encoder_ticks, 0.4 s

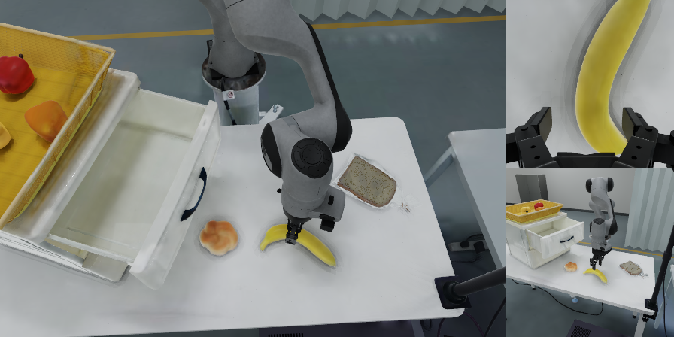R joints 0 38 7 -99 -6 137 -98, 663 74 68, -1 0 -100, 89 -45 0, 64. Camera 939 -54 862, -50 5 -87, 16 99 -3
2051,2481,2127,919,1977,3603,931,64

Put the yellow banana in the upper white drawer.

2053,2549,2122,949,1968,3640,943,64
